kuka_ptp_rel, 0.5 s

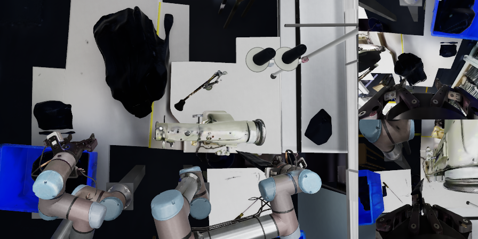R joints 15 -106 106 -90 -90 18, 226 -558 406, 0 0 -100, 100 -4 0, 9. L joints 72 -126 112 -103 -81 -15, 376 292 518, 49 2 -87, -1 100 1, 87. Camera 406 -92 1485, 4 -2 -100, 0 -100 2

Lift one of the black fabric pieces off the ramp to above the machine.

R: PTP_REL {A1 1.73, A2 -9.64, A3 -2.43, A4 11.91, A5 -0.08, A6 0.95}
R: GRIP(0.0)
